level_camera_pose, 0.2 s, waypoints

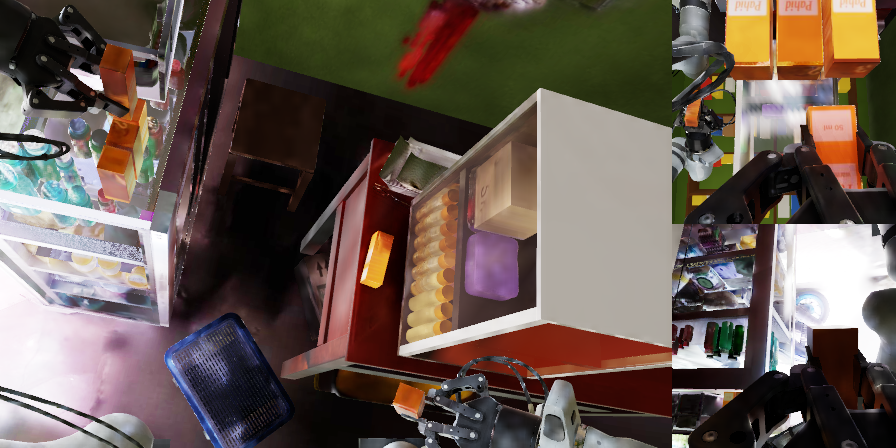R 324 742 7, -71 64 30, -35 4 -93, 24. L -89 611 351, 86 49 -12, 14 0 99, 30. Camera 1751, 26 91 32, 96 -27 0
R581686252429564530465504407024 L478653338586549488514500599030

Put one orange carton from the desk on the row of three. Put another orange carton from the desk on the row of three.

R581686252429564530464504407000 L478653338586549488514500599000
